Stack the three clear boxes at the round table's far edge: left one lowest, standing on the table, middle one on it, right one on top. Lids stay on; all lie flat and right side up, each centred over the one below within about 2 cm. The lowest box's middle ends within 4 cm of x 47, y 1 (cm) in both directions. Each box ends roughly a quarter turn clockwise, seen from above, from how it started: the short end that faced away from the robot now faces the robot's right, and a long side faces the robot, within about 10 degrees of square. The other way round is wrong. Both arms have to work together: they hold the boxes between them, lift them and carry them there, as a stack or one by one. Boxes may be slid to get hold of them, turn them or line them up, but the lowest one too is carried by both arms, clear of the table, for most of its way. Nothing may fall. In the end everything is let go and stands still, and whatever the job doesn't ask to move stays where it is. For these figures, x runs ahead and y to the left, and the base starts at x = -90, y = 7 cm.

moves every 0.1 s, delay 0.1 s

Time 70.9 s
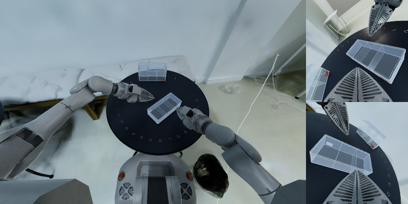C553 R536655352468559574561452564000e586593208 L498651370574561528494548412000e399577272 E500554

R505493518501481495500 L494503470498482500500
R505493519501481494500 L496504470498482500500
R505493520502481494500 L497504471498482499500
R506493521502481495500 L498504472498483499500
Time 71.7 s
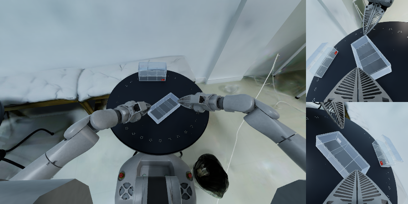C553 R538652364441564549512447584000e605589239 L493650353550560563541548422000e397583236 E500554

R506493528502482495500 L501503477499481498500
R506493529502484496500 L499502481499483498500
R504493527502487497500 L500503483499487498500
R502493524503490498500 L500503488499490499500
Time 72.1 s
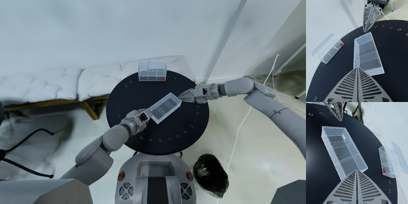C553 R540652372434567534488447584000e604587260 L493651345535559573559547434000e407590224 E500554

R502495518502493498500 L500502491499493499500
R502499513501495498500 L499501495500495500500
R502500510501497499500 L499502496500497500500e509502491
R502501507 L499502497
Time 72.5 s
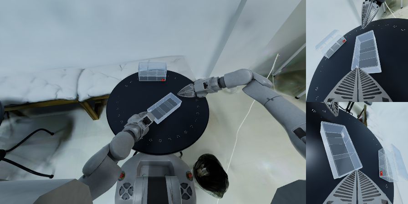C553 R540651378432568529480445581000e600585271 L493651342528559576565546440000e412592219 E500554

R502503505500498498500 L500502497500498500500
R502504504500498498500 L500501498
R502502506500498499500 L500502497
R502503505 L499503497500498500500
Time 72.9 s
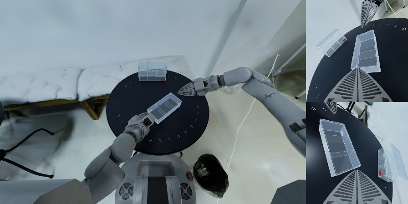C553 R541652381432568528478445581000e598584275 L493652341526559576566546441000e414592217 E500554

R501502503 L499502498
R501502500e503496504
R501503499e503496503
R503499502
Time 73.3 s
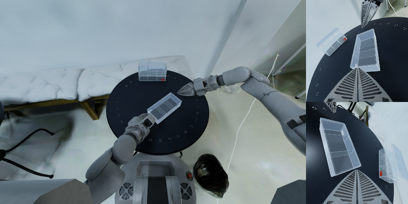C553 R540652381432568527477445580000e597584277 L492652340525559577567546442000e415592216 E500554

R502500501
R502500501
hold
hold
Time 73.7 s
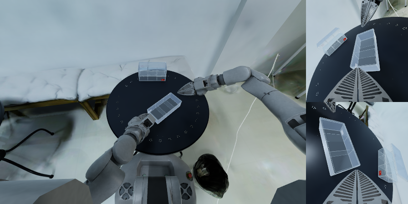C553 R541652382432568527477445580000e598583277 L492653340525559577567546442000e415592216 E500554

R501502499
hold
hold
hold
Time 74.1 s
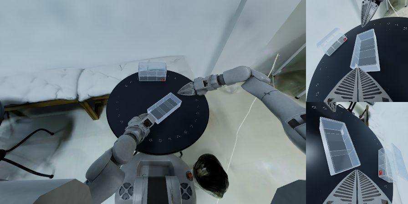C553 R541652381433569527476445580000e598583278 L492653340525559577567546442000e415592216 E500554

hold
R501512501 L501511502500501500500
R503523502 L501523504
R497524498 L504526505
R492521497 L506523506
R489512493 L509512507
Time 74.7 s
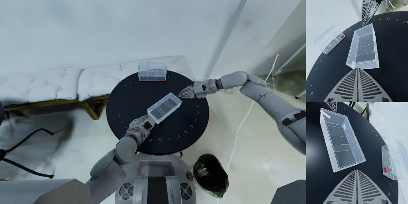C553 R542661382433569528477446581000e595584279 L492661342525559577567547442000e416593217 E500554

R487503491 L512502508
R489500491 L511495507500501498500
R491500492500499501500 L508492505501501498500
R491497493 L507490504
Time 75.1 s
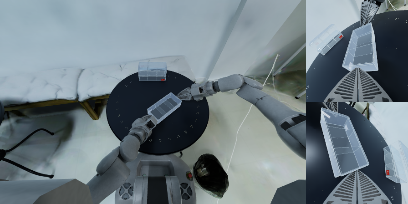C553 R539662380433569528477445581000e595585277 L495663344526559576567546442000e418595219 E500554

R491494494 L506487504
R490486499500499501500 L504480511501502498500
R490480504499501501500 L502475518501503498500
R490478508500502501500 L500473524501503499500
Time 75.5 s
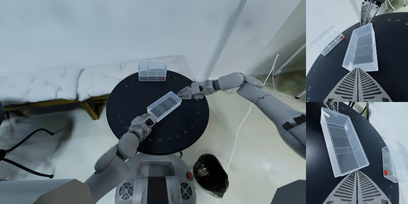C553 R539659381434569529478445581000e596585277 L494660346527560576567546441000e417595221 E500554

R489479510500502501500 L500473527501503499500
R489480512500503502500 L499474530502503498500
R488479514500503502500 L499474531502503498500
R486479515500503502500 L500476530501503499500
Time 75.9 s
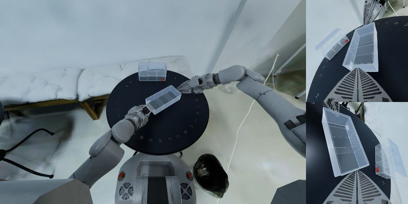C553 R539652388436569533483446582000e596584277 L491652356528560575565546439000e414595229 E500554

R485478515500503502500 L499476531501503499500
R485479515500503502500 L500477531501504498500
R485479515500502502500 L500479531501504498500
R484480516501502502500 L500480531501504499500
